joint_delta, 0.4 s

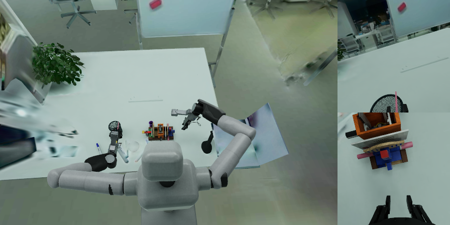R joints 88 47 -105 -88 45 43 48, 448 -144 109, 2 30 -95, 97 -25 -6, 31. L joints -69 79 126 -114 -54 -27 48, 441 336 136, 97 -2 -25, -9 -96 -25, 25. Camera -170 4 1345, 51 -3 -86, -6 -100 0

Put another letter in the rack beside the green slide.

R500500500500500500500501 L504457494548474488493501
